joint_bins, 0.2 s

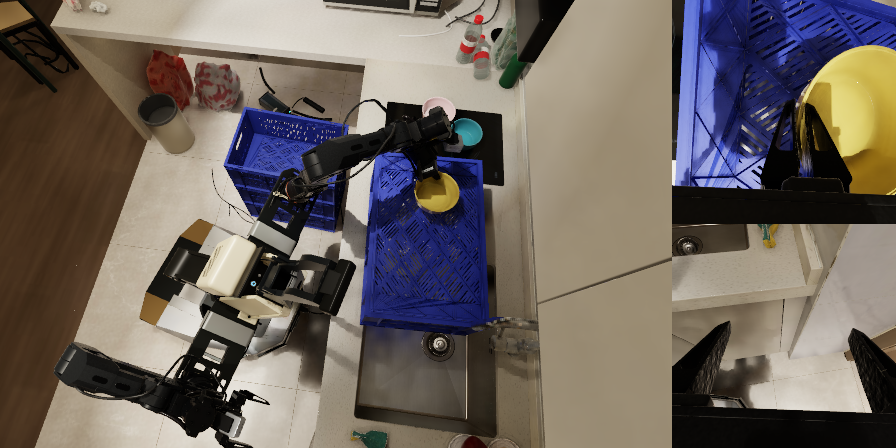R joints 1 0 1 1 1 -1, 136 -324 136, 84 4 -54, 5 -100 1, 95. L joints 47 67 -74 36 -42 -2, 338 426 258, 62 2 -78, 33 -92 23, 4. Camera 272 -140 1181, -14 33 -93, 93 38 0

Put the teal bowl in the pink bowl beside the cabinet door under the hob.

128 128 128 128 128 128 255 182 141 128 132 101 133 0
